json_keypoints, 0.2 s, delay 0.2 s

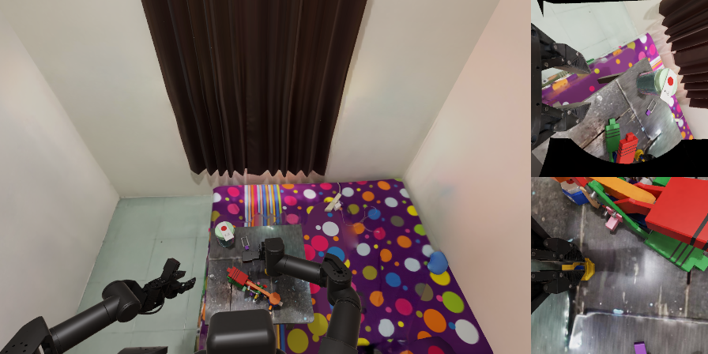R 477 -96 33, 0 -1 -100, 100 10 0, 13. L 390 259 154, 56 -33 -76, -50 -87 0, 51. Camera -40 -46 1335, 65 -2 -76, 0 -100 2
{"right": {"points": [477.4, -94.7, 152.9, 460.6, -97.3, 33.0, 493.4, -94.1, 32.9]}, "left": {"points": [322.7, 297.9, 245.1, 372.0, 228.2, 153.7, 407.3, 289.2, 153.3]}}

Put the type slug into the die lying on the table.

{"right": {"points": [476.8, -94.9, 151.1, 453.7, -97.4, 31.1, 499.2, -92.5, 31.0]}, "left": {"points": [322.8, 297.7, 245.3, 372.2, 228.2, 153.8, 407.4, 289.1, 153.5]}}
